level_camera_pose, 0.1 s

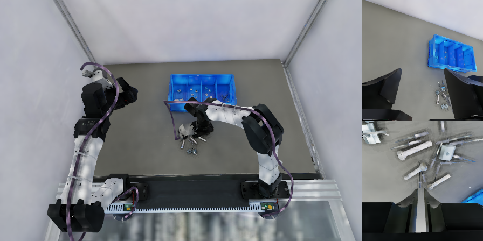R 86 920 423, -9 100 -2, -38 -1 93, 11. L -250 651 480, 13 37 92, 92 -39 3, 84. Camera 952, -4 88 47, 100 4 0
R522730356491600498462499593011 L438663370513537592592461503084

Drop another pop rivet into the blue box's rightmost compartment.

R521730356491600498463499593011
